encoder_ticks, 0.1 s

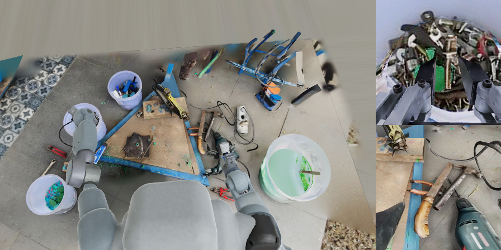R joints -91 67 22 116 21 -27 8, 418 -202 193, 81 14 -58, 16 -99 -1, 101. L joints 14 -65 1 -18 -79 29 -36, 640 535 65, 28 33 -90, 77 -64 0, 26. Camera 25 -37 1443, 37 -2 -93, -9 -100 -2
1011,2809,2293,3365,2282,1745,2140,101,2202,1310,2055,1838,1154,2382,1638,26

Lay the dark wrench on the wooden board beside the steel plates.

1011,2809,2293,3365,2282,1745,2140,101,2249,1343,2023,1707,1116,2406,1553,27
